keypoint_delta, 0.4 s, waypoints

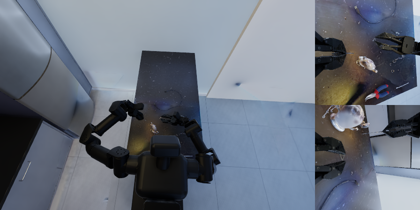R 48 1251 550, -82 44 36, 40 0 92, 19. L -122 1167 508, 47 88 -7, -14 -1 -99, 1. Camera 1307, 1 88 48, 100 -1 0

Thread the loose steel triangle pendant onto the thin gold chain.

R500500500502500505498500496 L563487543480508492483508482
